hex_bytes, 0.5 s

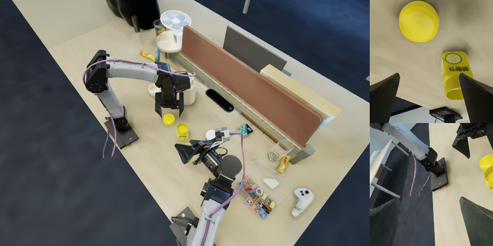R 0 613 274, -61 0 79, 60 65 47, 86. L -78 769 502, 2 100 2, 100 -2 2, 87. Camera 877, -1 86 51, 100 1 0

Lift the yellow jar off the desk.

7FF7F47FC800800800000567A1361789A779AF1000
